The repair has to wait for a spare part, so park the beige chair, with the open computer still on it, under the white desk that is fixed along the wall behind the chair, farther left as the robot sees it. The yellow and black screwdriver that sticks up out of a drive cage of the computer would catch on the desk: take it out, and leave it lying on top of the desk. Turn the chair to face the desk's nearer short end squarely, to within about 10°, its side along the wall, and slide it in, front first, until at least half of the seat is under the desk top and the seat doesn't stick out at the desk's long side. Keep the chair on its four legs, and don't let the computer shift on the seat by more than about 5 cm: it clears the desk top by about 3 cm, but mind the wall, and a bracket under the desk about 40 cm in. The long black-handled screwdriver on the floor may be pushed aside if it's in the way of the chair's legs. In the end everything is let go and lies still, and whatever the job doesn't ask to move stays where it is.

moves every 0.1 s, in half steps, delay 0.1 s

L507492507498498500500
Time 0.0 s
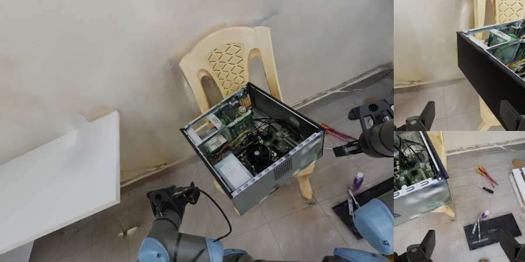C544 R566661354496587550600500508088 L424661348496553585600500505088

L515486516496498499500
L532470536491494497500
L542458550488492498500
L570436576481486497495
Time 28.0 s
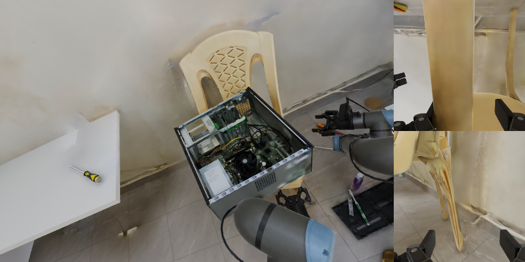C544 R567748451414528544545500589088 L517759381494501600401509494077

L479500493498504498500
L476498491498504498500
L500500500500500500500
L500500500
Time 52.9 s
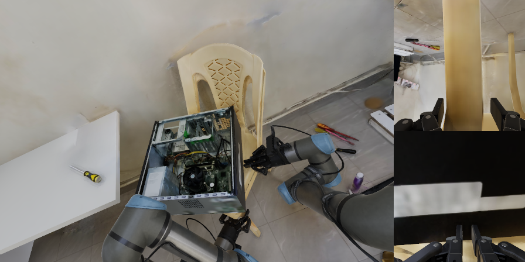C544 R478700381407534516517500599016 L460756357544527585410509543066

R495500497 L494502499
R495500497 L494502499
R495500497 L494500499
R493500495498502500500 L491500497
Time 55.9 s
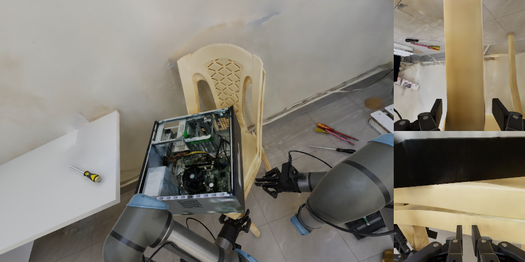C544 R484724371409528531532500595016 L460756358544528585410509543071

R491504507 L502502502
R494504503 L498500500
R494502499 L496500501
R493500497 L492500499
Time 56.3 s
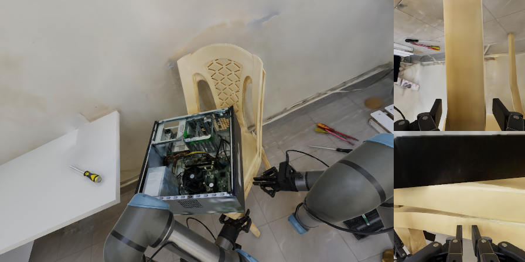C544 R482725372409528531532500595016 L460756358544528585410509543071

R493500497 L492500499
R493500497 L492500499
R493500497 L492500499
R491500495 L492502499
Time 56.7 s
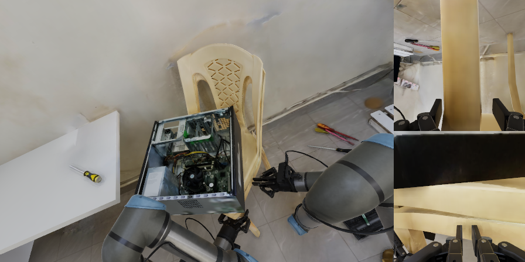C544 R482725372409528532533500594016 L459756358544528585410509544071

R489500496 L492502499500498500500
R489500496 L492502499
R500500500 L500500500
R500500500 L500500500
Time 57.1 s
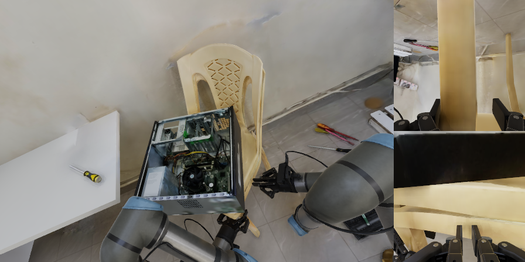C544 R481725371409528531533500594016 L457756358544528586410509543071

R515500506
R511500506
R509500503
R502502500
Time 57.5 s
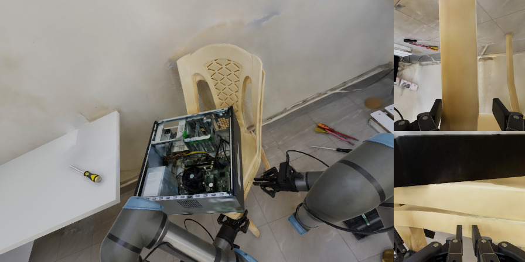C544 R483725372409528531532500595016 L458756358544528586410509543071

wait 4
R498500498 L498500500
R496500499 L496500499
R493500497 L492500499
R493500497 L491500497
R493500497 L492500499
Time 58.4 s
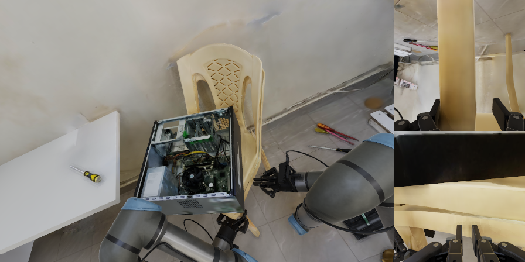C544 R482725372409528531532500595016 L457756357544528586410509543071

R493500497500502500500 L490500500
R500500500 L500500500
R500500500
L514500502
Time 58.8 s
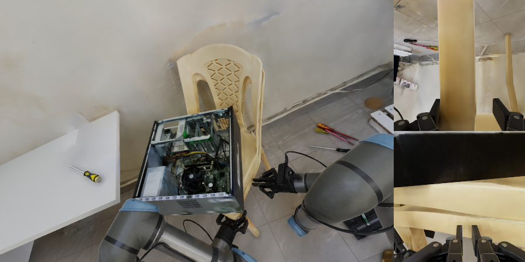C544 R482725371409528532533500594016 L456756357544528586410510543071

L513500504
L510498502
hold
hold
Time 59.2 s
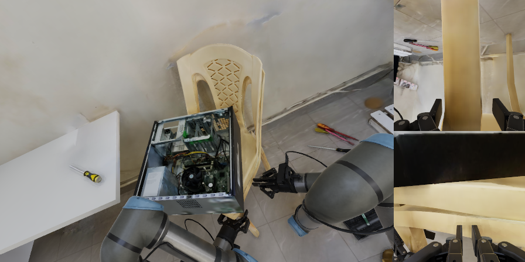C544 R482725371409528532533500594016 L458756357543528586410509543071

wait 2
L498500500
R498500500
R496500503 L496500503
R496500503 L494500503
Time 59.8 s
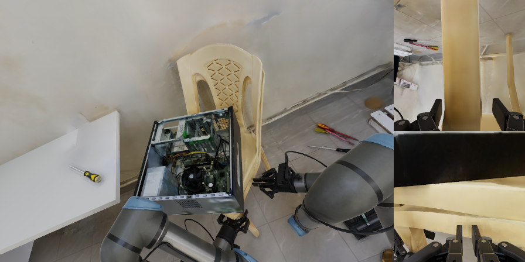C544 R481725372409528532533500594016 L458756357544528586410509543071

R496500503 L494500503
L494500503
R496502501 L494500503
R496502503 L494500503
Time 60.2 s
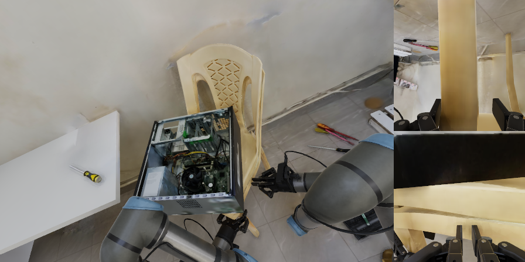C544 R481725372409528532533500594016 L457756358544528586410509543071

R496502501 L494500501
R494502499 L494500501
R491502497 L492500499
R491502495 L490502500
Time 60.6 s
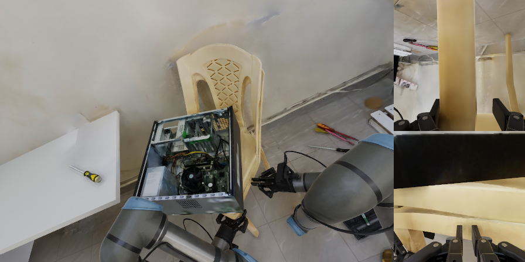C544 R480725372409528532534500594016 L456756358544528586410509543071

R491502495 L490502500
R489502496 L488502500
R500500500 L500500500
R500500500
